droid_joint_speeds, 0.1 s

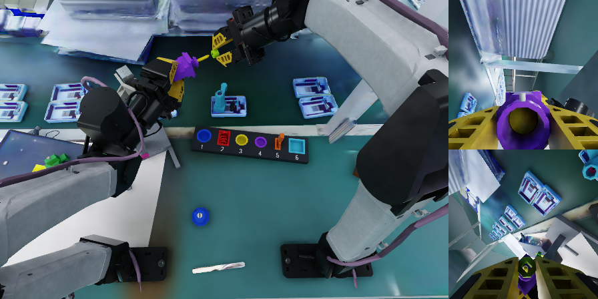R joints 17 109 102 -49 -39 76, 418 4 231, 23 72 -65, -65 -39 -66, 15. L joints -13 78 24 55 16 -96, 369 98 221, 87 -49 1, 5 10 99, 38. Camera 22 2 590, 41 -1 -91, -2 -100 0

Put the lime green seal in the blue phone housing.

[0.00, 0.11, 0.06, -0.18, 0.19, 0.04, 1.00, 0.00, 0.00, 0.00, 0.00, 0.00, 0.00, 0.79]
